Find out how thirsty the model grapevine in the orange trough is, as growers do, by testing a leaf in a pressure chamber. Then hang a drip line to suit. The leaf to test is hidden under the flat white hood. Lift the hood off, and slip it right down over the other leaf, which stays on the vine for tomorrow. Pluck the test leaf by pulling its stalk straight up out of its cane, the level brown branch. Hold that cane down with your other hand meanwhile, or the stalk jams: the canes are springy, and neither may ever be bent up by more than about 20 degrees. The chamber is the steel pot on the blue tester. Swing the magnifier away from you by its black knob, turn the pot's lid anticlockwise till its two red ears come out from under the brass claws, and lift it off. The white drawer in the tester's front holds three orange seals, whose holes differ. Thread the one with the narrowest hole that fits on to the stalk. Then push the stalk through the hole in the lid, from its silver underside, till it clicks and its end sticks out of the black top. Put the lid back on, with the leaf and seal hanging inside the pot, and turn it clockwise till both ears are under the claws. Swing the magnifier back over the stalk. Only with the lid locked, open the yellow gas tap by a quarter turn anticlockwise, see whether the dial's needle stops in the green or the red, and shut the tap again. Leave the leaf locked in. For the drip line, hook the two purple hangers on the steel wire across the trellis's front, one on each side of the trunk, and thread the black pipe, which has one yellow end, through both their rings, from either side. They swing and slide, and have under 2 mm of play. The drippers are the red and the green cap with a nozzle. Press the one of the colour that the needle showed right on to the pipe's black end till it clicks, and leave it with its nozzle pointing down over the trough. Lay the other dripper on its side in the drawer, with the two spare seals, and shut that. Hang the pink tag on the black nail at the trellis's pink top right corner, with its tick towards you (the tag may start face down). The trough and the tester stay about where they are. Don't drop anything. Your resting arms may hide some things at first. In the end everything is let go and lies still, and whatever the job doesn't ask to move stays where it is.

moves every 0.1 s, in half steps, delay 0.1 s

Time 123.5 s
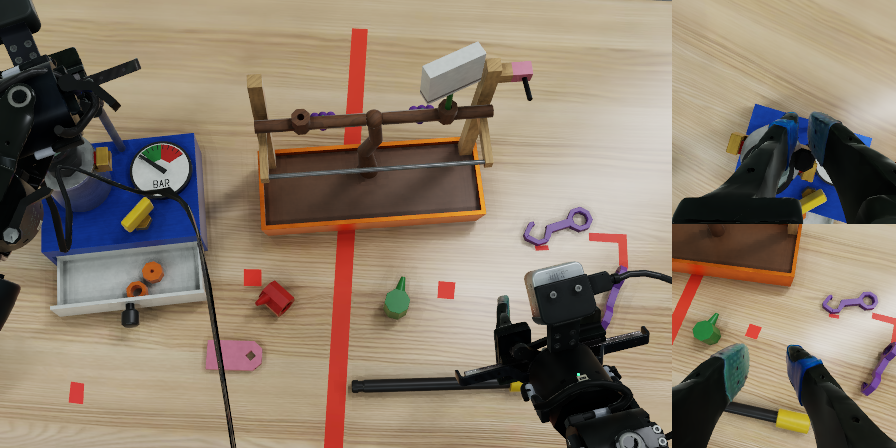C571 R538692297482564574597500523023e558646206 L427678346476580555591500540008e421644266

L521454471498530500523
L520462465500534502512
L520480465500534502500e478502469
L520498467498536500500e482506467
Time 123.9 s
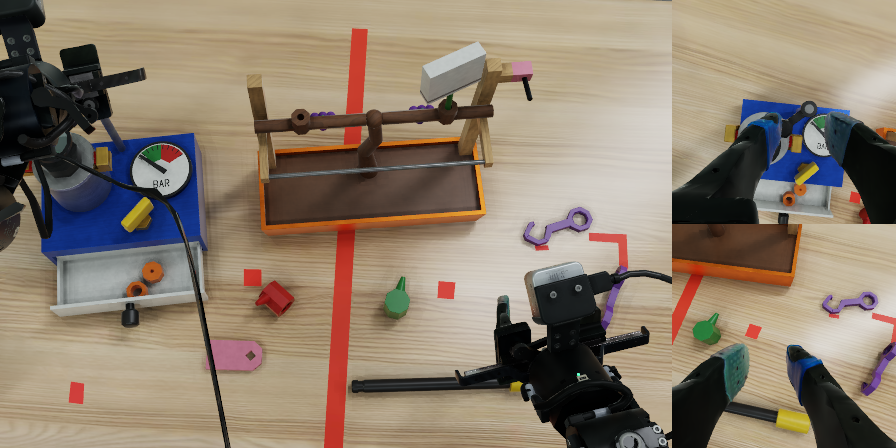C571 R538692297482564574597500523023e558646206 L433671341490581557598498520030e418643264

L519508469500536500500
L513516471500534502500
L517520471498534500500
L511526471498534500500
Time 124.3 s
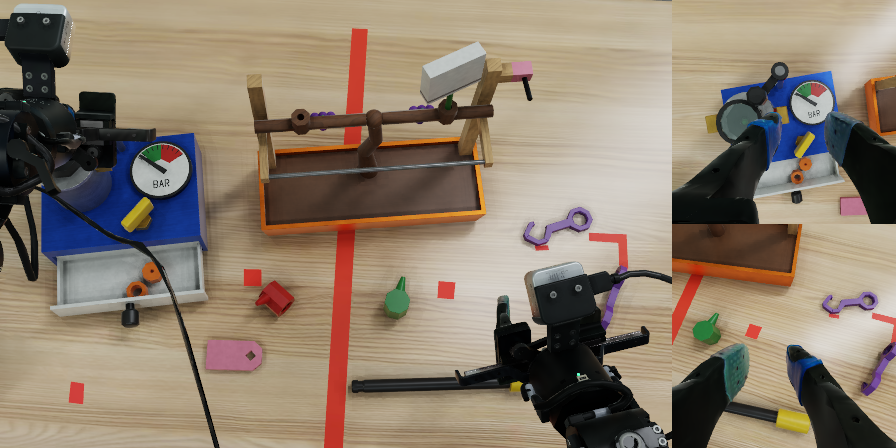C571 R538692297482564574597500523023e558646206 L439674333508583555600496492030e415644257

L507532474498534500500
L503546474498532502500
L499556474498532500500
L493566476494530500500
